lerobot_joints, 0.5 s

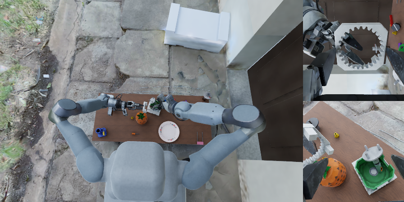R joints 57 47 -119 121 110 -2 9, 436 -42 388, 38 56 -74, 71 -69 -16, 91. L joints -23 -48 114 -79 47 -28 -72, 392 38 398, -10 -100 0, -1 0 -100, 69. Camera 70 -38 1529, 31 1 -95, 3 -100 0
{"right_j1.pos": 56.9, "right_j2.pos": 46.8, "right_j3.pos": -118.8, "right_j4.pos": 121.2, "right_j5.pos": 110.5, "right_j6.pos": -2.1, "right_j7.pos": 8.9, "right_grip.pos": 89, "left_j1.pos": -23.1, "left_j2.pos": -47.7, "left_j3.pos": 114.2, "left_j4.pos": -79.4, "left_j5.pos": 47.0, "left_j6.pos": -28.2, "left_j7.pos": -71.7, "left_grip.pos": 69}

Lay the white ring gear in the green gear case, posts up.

{"right_j1.pos": 49.5, "right_j2.pos": 38.3, "right_j3.pos": -123.9, "right_j4.pos": 116.9, "right_j5.pos": 89.4, "right_j6.pos": 16.2, "right_j7.pos": -6.3, "right_grip.pos": 91, "left_j1.pos": -22.2, "left_j2.pos": -46.9, "left_j3.pos": 112.3, "left_j4.pos": -79.1, "left_j5.pos": 47.9, "left_j6.pos": -29.2, "left_j7.pos": -71.2, "left_grip.pos": 58}
